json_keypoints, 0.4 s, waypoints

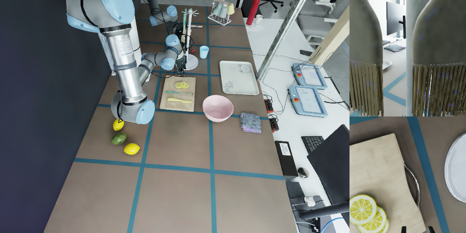R 392 -107 123, 25 28 -93, 35 87 35, 31. L 409 141 132, 47 -81 -36, -87 -50 0, 20. Camera 405 -1138 1005, -4 57 -82, 100 8 1
{"right": {"points": [362.5, -140.6, 234.6, 383.2, -129.6, 114.1, 401.1, -84.9, 132.2]}, "left": {"points": [353.1, 237.8, 175.0, 391.8, 130.9, 132.0, 426.1, 150.6, 131.9]}}

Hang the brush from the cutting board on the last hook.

{"right": {"points": [369.7, -229.1, 210.1, 369.1, -255.3, 90.2, 371.3, -203.9, 90.0]}, "left": {"points": [353.2, 237.9, 175.1, 400.3, 135.8, 132.0, 417.6, 145.8, 131.9]}}
